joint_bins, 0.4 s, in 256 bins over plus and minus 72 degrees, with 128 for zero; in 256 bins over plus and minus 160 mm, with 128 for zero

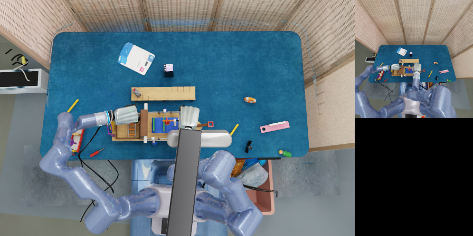R joints 129 -76 10 -112 67 83 -45, 359 -6 245, -5 29 -96, 100 7 -3, 57, tips -36 74 134, -34 150 133, -28 83 92, -42 84 79, -72 98 93. L joints -50 -75 2 -50 140 75 -12, 383 253 133, 11 6 -99, 11 -99 -5, 54, tips 19 73 127, 16 146 128, 15 85 84, 29 85 71, 58 99 87. Camera 167 9 1422, 17 1 -99, 6 -100 0

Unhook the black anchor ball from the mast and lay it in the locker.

128 122 127 130 126 129 131 178 128 128 128 128 128 128 128 128 128 128 128 128 128 128 128 128 128 128 128 128 128 128 165 128 127 128 128 128 128 128 128 128 128 128 128 128 128 128
